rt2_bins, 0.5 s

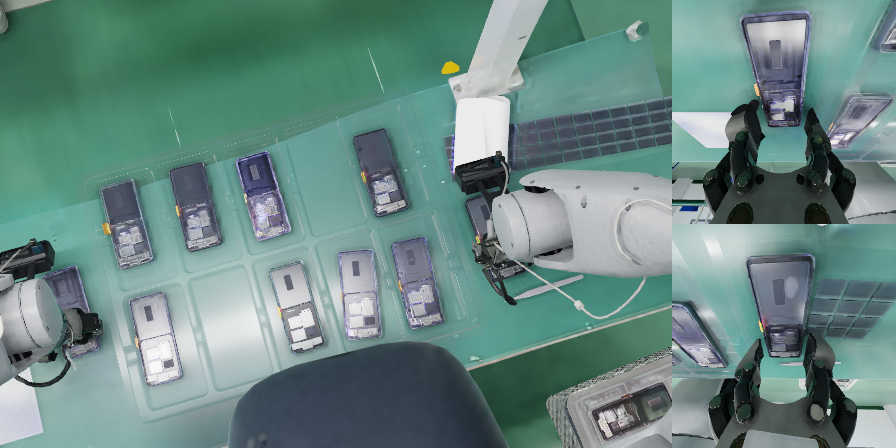R 307 -272 16, 0 0 -100, 8 -100 0, 58. L 318 344 18, 0 0 -100, 8 -100 0, 58. Camera 180 -2 1202, 18 -4 -98, -21 -98 0

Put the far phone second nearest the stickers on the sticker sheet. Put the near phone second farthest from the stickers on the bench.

0 128 136 163 128 128 127 132 133 123 162 128 128 128 132
